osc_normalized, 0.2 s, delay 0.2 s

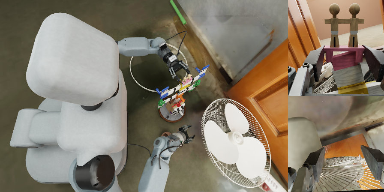R 461 -16 281, 70 36 -62, -26 93 24, 57. L 395 210 523, 43 -89 16, -85 -46 -27, 55. Camera 159 -190 1290, 1 38 -93, 100 -3 0

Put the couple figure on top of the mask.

[0.000, 0.000, 0.000, 0.000, 0.000, 0.000, -0.15, 0.010, 0.007, -0.006, -0.054, 0.108, 0.001, 0.71]
